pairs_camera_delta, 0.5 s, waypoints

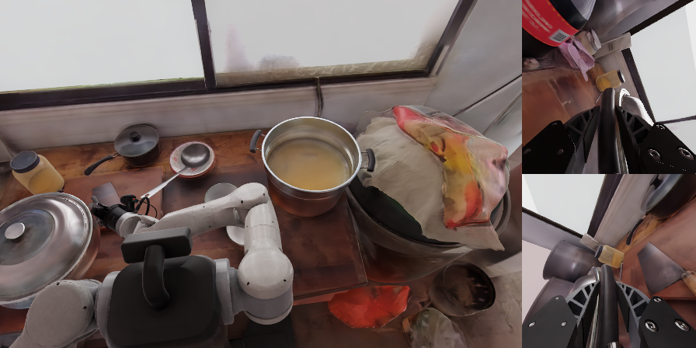R -530 110 1005, -82 -28 49, 40 33 86, 22. L -864 289 877, -6 -63 78, 41 -73 -55, 22. Camera 1073, 0 -60 -80

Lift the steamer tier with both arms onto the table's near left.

R: position x=-40 y=+109 z=+13 rotation rx=+0.4 ry=-0.6 rz=-0.6 grip=-22 | L: position x=-25 y=+117 z=+7 rotation rx=-0.2 ry=-0.1 rz=-1.4 grip=-22
